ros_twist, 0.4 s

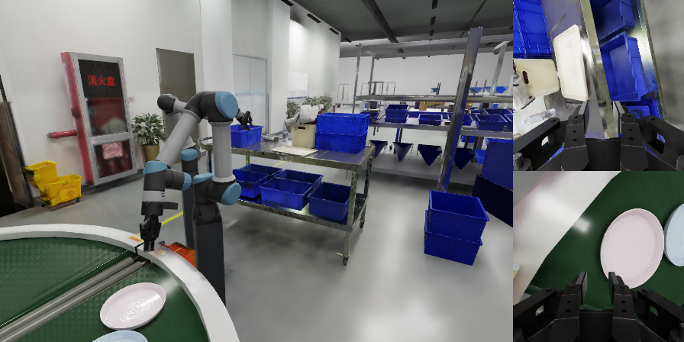R -276 -719 128, -18 -41 -90, -36 -82 44, 26. L 508 401 369, 69 29 -67, -62 -25 -74, 30. Camera -220 -1634 659, 34 89 -29, 93 -36 0

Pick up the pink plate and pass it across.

right_twist: {linear: {x: -0.014, y: -0.029, z: -0.051}, angular: {x: 0.00, y: 0.00, z: 0.05}}
right_gripper: {position: 0.026}
left_twist: {linear: {x: 0.000, y: 0.000, z: 0.000}, angular: {x: 0.00, y: 0.00, z: 0.00}}
left_gripper: {position: 0.030}
